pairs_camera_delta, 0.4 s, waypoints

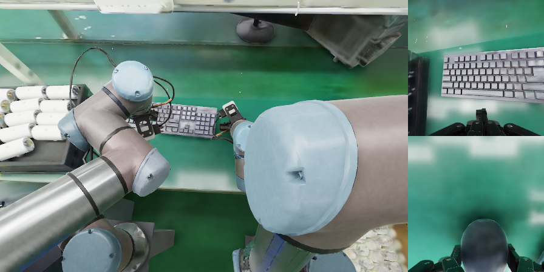R 131 -45 828, 5 -17 98, -100 -4 5, 61. L -221 -62 684, -29 15 95, 95 20 25, 0. Camera 768, -3 -40 -91

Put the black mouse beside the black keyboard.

R: position x=+1 y=+3 z=+7 rotation rx=+0.0 ry=+0.1 rz=+0.1 grip=-40 | L: position x=+0 y=+0 z=+0 grip=-1
